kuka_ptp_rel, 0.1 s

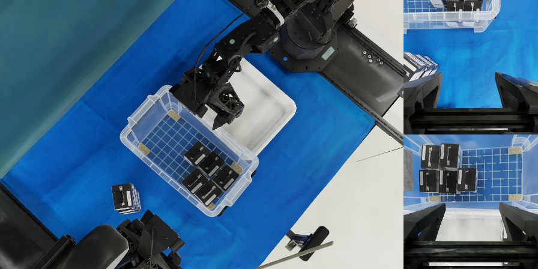R joints -10 -8 16 15 54 -14, 32 -56 219, -10 48 -87, 99 0 -12, 70. L joints -29 -35 30 15 70 -32, -86 213 269, 0 -49 -87, -100 -1 0, 69. Camera -134 134 1230, 13 -15 -98, -75 -66 0

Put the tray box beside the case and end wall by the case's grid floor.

R: PTP_REL {A1 -0.76, A2 -1.47, A3 2.27, A4 -0.40, A5 -0.89, A6 -0.82}
R: GRIP(69.8)
L: GRIP(69.8)
